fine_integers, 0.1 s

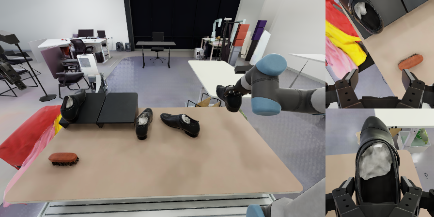R 576 -394 231, 64 -12 -76, -11 -99 7, 69. L 443 542 359, 15 -1 -99, -51 -86 -6, 66. Camera -21 10 573, 81 -3 -59, -3 -100 1
57575,-39439,23096,28491,-1268,10532,6936,44281,54200,35862,-29925,8317,-2232,6604

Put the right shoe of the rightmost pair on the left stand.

66407,-31898,24988,28560,-744,10517,2927,44293,54202,35882,-29925,8324,-2245,6600
